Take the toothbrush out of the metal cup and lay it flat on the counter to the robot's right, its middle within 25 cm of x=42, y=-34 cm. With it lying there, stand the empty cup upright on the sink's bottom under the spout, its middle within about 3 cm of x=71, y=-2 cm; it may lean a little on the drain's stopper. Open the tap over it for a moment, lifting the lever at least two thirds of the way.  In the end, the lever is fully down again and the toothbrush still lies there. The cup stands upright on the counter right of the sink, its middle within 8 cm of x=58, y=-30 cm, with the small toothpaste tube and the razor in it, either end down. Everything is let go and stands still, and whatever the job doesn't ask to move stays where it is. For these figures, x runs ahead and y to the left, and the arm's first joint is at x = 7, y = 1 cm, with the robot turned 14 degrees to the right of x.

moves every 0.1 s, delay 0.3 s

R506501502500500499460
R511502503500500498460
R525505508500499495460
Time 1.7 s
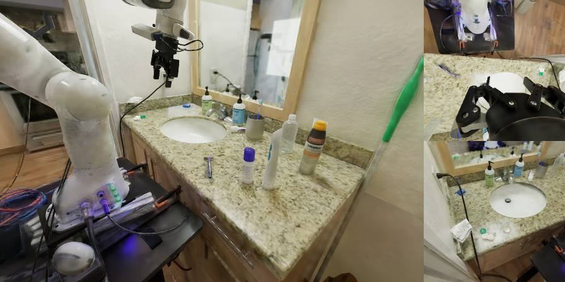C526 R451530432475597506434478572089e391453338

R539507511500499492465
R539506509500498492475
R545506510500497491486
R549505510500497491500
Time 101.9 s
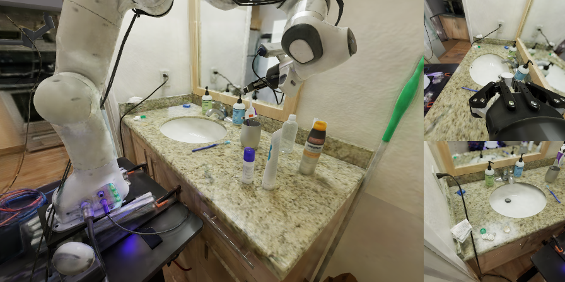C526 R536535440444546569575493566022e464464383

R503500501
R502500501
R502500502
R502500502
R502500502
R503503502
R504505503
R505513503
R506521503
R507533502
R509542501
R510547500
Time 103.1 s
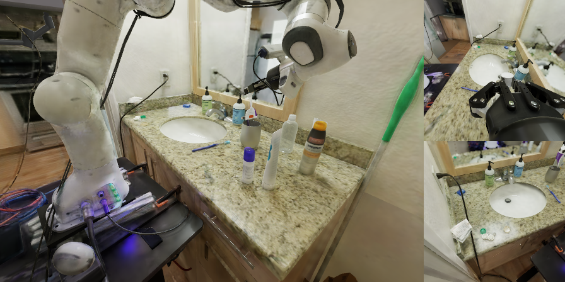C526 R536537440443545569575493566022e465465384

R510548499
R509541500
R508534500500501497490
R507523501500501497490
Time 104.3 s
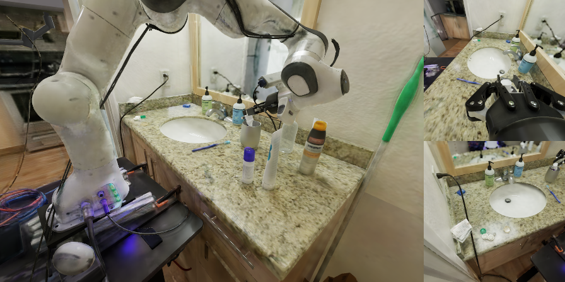C526 R538557439442545568574493567047e472472386

R505505502
R505505502
R505505502
R504504501
R502503500
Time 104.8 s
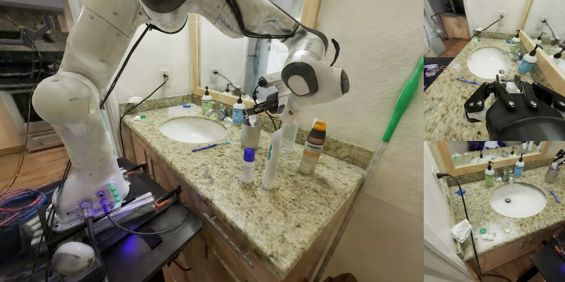C526 R538557439442545568574493567047e472472386

R502500498
R503497496
R506491492
R509485488
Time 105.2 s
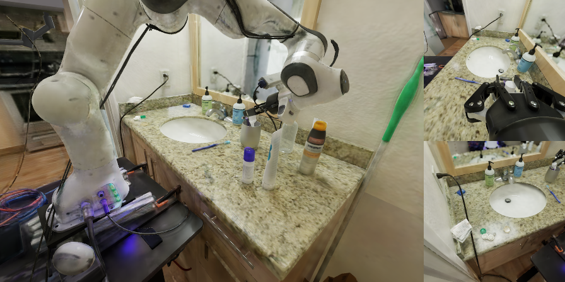C526 R539557440443546569574492566047e472473386

R510473485
R509463483
R506452485499499502540
R503444488499499502540
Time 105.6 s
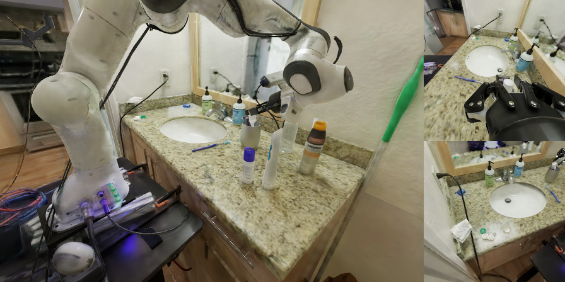C526 R542555438445546569575490566047e473472385

R499443492498499502539
R495445495498500502530
R493458496498500502520
R492469496498500503510
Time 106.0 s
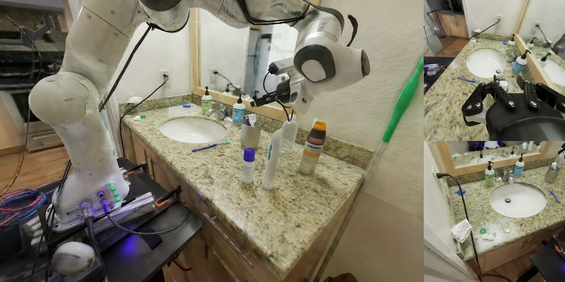C526 R545542435445546570575489566069e472471382

R492482496498499503500
R492490496498499503500
R493494496498499503500
R493495497498500503500
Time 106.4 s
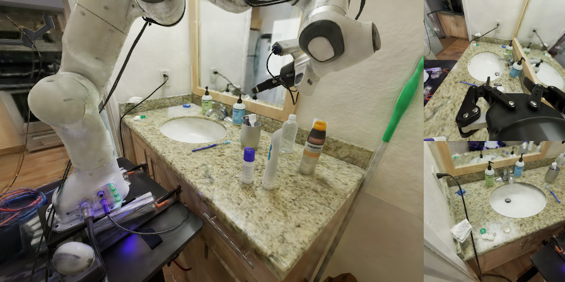C526 R546531435446546570575489566089e470469381

R493495497498500503500
R493495497498499503500
R493495497498499503500
R493495497498499503500
R493496497498499503500
R493496497498500503500
R493496497498500503500
R493496497498500503500
R493496497498499502500
R493496497498499502500
R494496497
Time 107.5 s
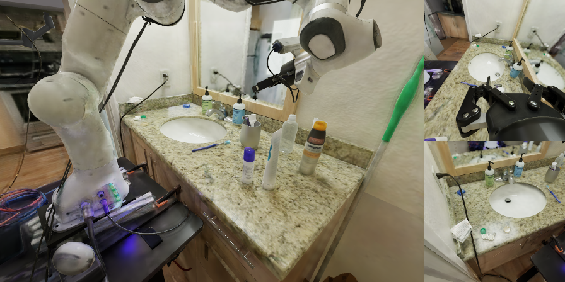C526 R545531435445546570575489566089e470469381

R494496497
R494496497
R494496497
R494496497
R494496497
R495497497
R496498497
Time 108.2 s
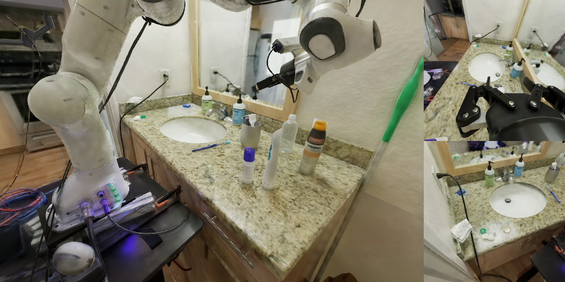C526 R545531435445546570575490566089e470469381

R498500497
R499501498
hold
hold
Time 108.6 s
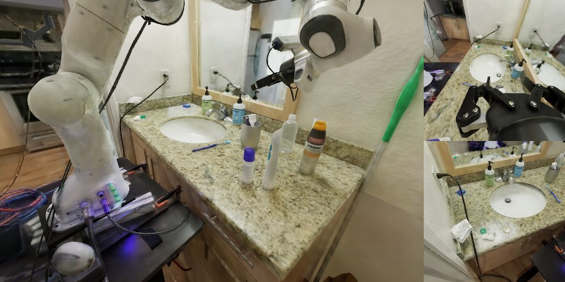C526 R544530434444546569574492566089e470468380

hold
hold
hold
hold
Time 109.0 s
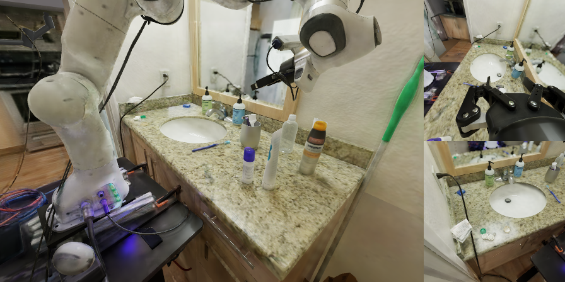C526 R544530434444546569574492566089e469468380

hold
hold
hold
hold
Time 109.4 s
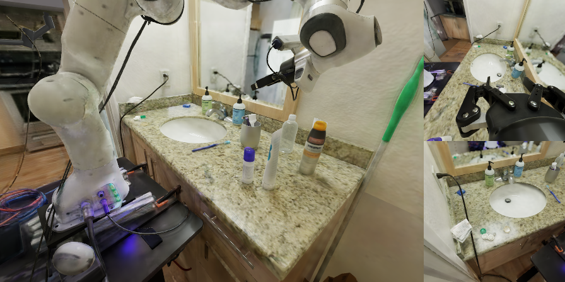C526 R544530434444546569574492566089e469468380

hold
hold
hold
hold
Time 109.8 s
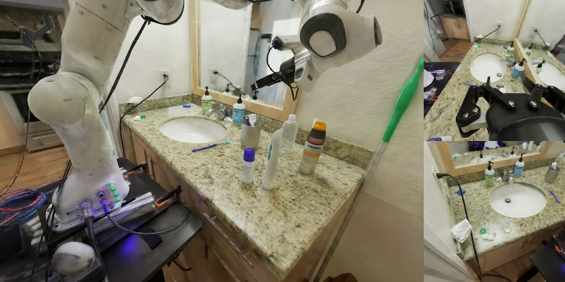C526 R544530434444546569574492566089e469468380

done
